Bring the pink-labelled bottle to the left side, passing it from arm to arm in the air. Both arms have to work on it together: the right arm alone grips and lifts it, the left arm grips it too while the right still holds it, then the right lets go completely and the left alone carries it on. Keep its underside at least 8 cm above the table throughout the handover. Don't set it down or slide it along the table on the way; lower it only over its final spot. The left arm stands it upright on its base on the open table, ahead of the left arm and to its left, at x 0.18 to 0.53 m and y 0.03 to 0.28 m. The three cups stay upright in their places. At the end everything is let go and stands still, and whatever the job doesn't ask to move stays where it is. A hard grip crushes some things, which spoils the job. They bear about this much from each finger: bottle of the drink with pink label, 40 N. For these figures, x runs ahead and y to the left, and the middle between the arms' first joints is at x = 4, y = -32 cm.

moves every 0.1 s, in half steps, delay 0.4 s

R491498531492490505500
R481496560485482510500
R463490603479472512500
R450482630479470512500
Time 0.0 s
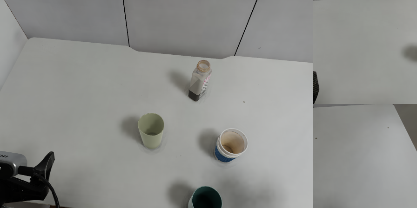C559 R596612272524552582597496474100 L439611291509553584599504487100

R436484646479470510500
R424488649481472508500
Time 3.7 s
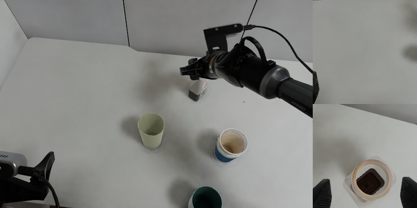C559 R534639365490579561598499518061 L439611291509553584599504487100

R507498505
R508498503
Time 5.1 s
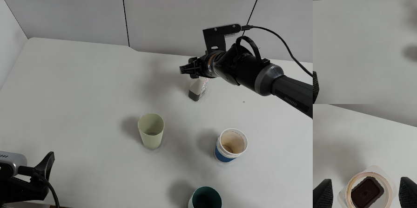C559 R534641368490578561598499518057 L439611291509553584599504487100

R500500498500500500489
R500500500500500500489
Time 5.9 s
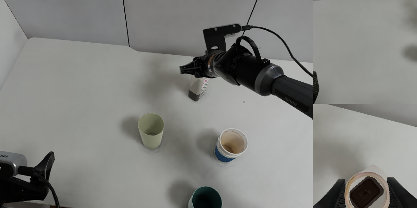C559 R534641368490578561598499517035 L439611291509553584599504487100

R500446500500490500500 L564524588512534497500
R500418500500482502500 L584530605516538496500
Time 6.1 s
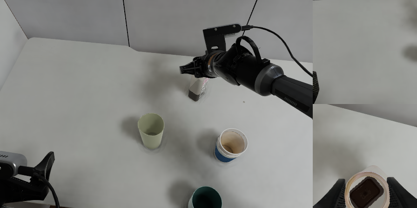C559 R534641368490578561598499517035 L439611291509553584599504487100

R493384495502468502500 L606530601520542498494
R488364485502458502500 L621526591526544499494
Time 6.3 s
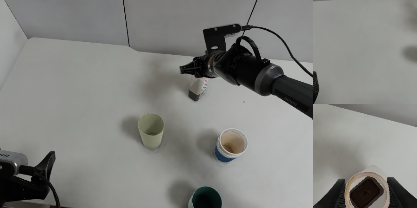C559 R534641367490579561598499518035 L440612293512552584599504484100

R478364464502450502500 L624518565526548499489
R470372447502446502500 L624512545524550497492
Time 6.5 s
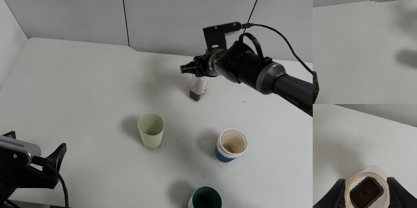C559 R535639367489579560598498520035 L445615300520551584597504474100

R460396426500444502500 L617508521520548496495
R468436443500462502500 L576502510511538495500
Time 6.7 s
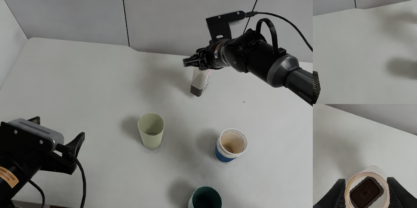C559 R534630367484579559596499528035 L453619309530548583593506464096

R465446435500462502500 L570504500505542493500
R455458416500458504500 L570506492497548492500
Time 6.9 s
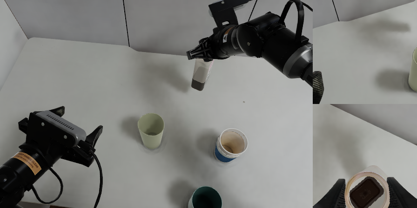C559 R533620365476579556591499541035 L463621314540543581587509452089

R444462392500448502500 L581512485491560493500
R432474373500442504500 L580506477489564491500
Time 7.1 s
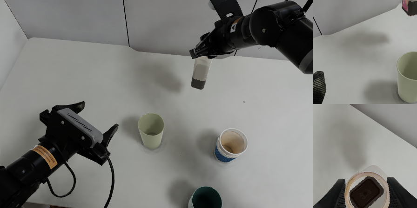C559 R531612360468579552585499553035 L471622316550539577581511442087

R429484365500442504500 L566496479491560491500
R433490371500446504500 L550490480491554491500
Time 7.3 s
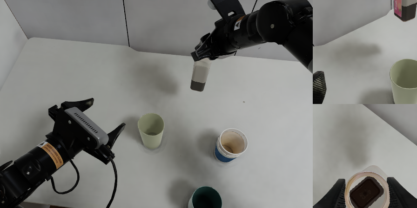C559 R529609356464579549580499560035 L475622317556537574576513436086

R438492380500452504500 L538490484491548491500
R449492399498460504500 L529492485491540493500
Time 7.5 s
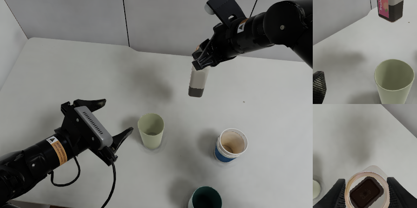C559 R525606347457579544571499571035 L481624316567538563565510425086

R456492414498464504500 L521492486491534493500
R470492443498476502500 L513492491493522495500
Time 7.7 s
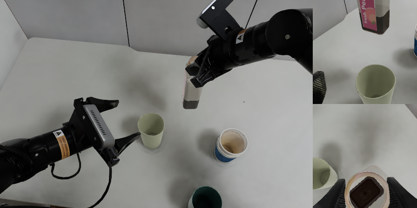C559 R520606337451579536559500581035 L486624314577538550552508415086

R480492466500486502500 L508494495496512496500
R488492483500494504500 L504496500
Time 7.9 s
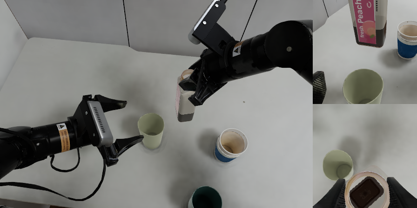C559 R516606328446579530549500587035 L489624313584539539540504409086

R493492489 L502496504
R493492491 L502496504
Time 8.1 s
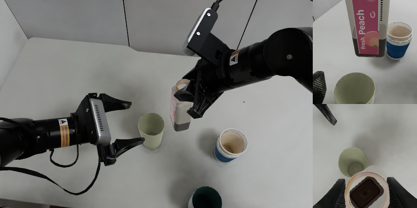C559 R513606323444579525541500591035 L491624312587538531532502405086

R491490493 L502496504
R493490493 L502496502
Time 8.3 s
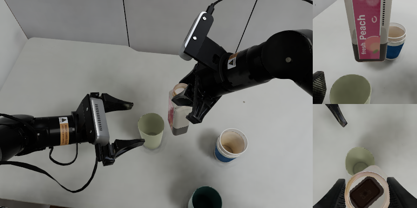C559 R512605321443579523539500592035 L491624311588538528529501404086

R493494495
R496496498
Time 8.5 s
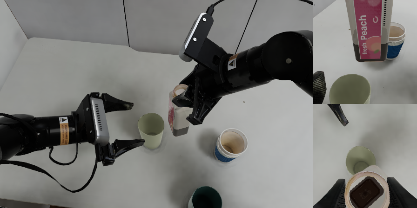C559 R512606320443579523538500593035 L491624311588538527529501404086

hold
hold
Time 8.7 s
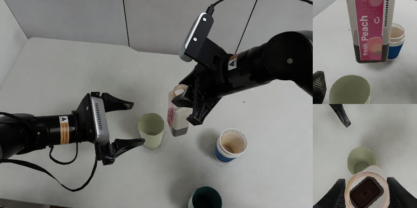C559 R512605320443579523538501593035 L491623312589538527529500404086

hold
L523502506
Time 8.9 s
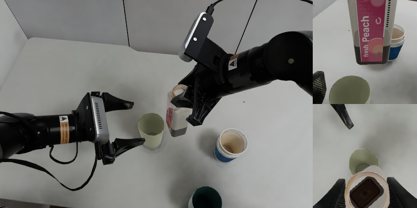C559 R511604319442578523537501593035 L491623312589538527529500404086

L544504511500498500500
L564506519500496500494
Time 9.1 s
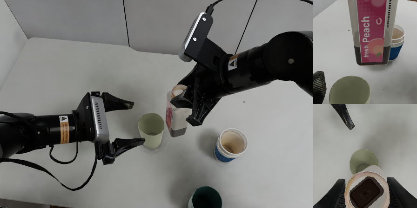C559 R511604319442578522537501593035 L491623312589538527529500404086

L573508526502494502494
L571510526502494502490
L565510527502494504493
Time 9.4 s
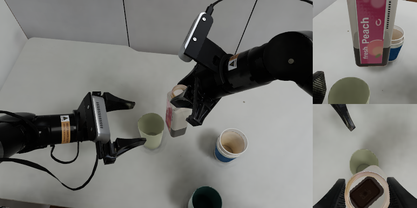C559 R511604319442578522537501593035 L493623312589537526528499404086

L555510522502494504500
L549508521
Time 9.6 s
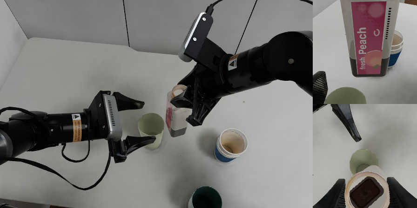C559 R511604319442578522537501593035 L499623313589537526528498404082

L538508516
L532506513
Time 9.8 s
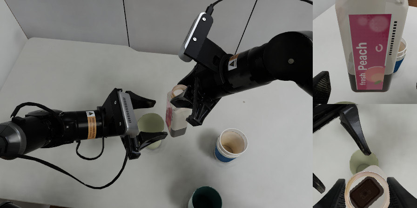C559 R511604319442578522537501593035 L505624315589537527529498404076

L519504508502500502494
L508504503502500502494
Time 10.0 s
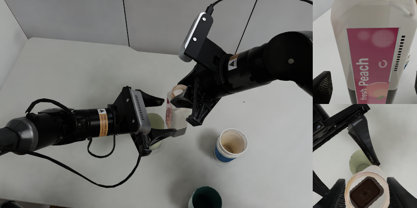C559 R511604319442578522537501593035 L509625317589537528530499405075

L502504502502500502489
L502502500502500502489
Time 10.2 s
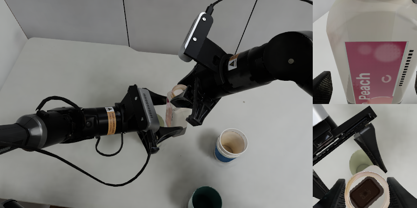C559 R511604319442578522537501593035 L513625318588537528531499405075

L502500498502500502489
L502500498502500502489
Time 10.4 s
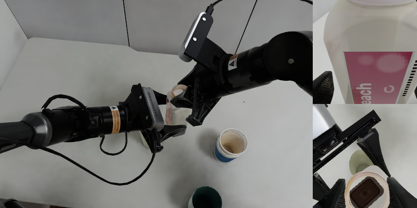C559 R511604319442578522537501593035 L514626319588537528531499405071

L500500500502500502489
L500500500502500502494
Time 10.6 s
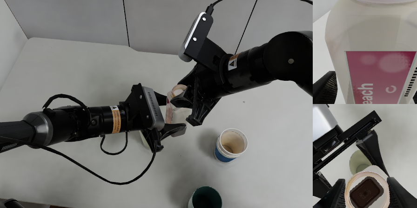C559 R511604319442578523537501593035 L514626319588538528531499405063

L500500500502500502494
L500500500502500502494
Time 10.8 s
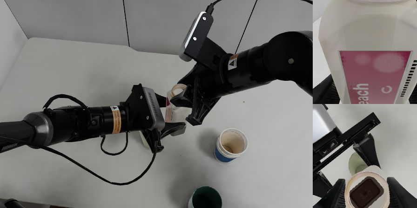C559 R511604320441578523537500593035 L514626318588537528531499405057

L500502500500500502505
hold
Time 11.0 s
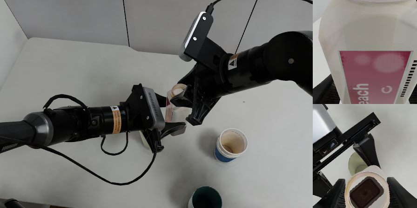C559 R511604320441578523537500593035 L514626319588537528531499405057

hold
R500502498498500498519
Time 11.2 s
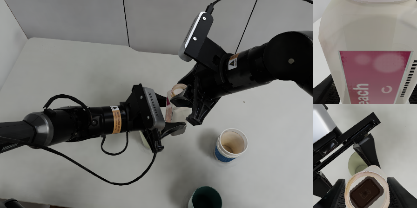C559 R511604320441578523537500593035 L514626319588537529531499405057

R500500498498500498519
R500502498498500498511
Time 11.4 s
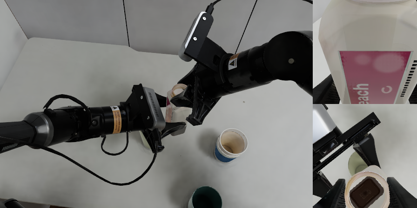C559 R511604320442578523537500593035 L514626319588538529531499405057

R502508496 L504492496
R502510498 L504490496
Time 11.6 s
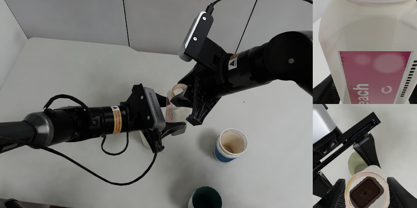C559 R511604320442578523537500593038 L514626319588538529531500405057

R502510498 L504490498
R527500489500504500500 L504492498
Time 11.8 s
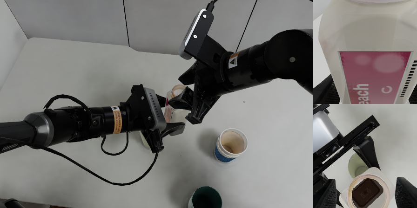C559 R511603320441577523537500593052 L514627319587540529532500405057

R552492480500506502500 L504492498
R579480469503514506500 L477494511500494496500
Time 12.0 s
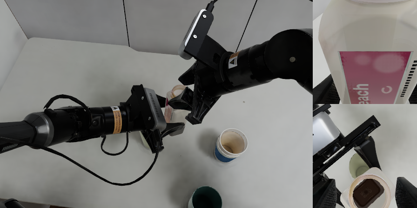C559 R511603319441577523537501593052 L514627319587540529532500405057

R595468465507522509500 L450496524500486498500
R591468466507526511540 L414498540500474500500
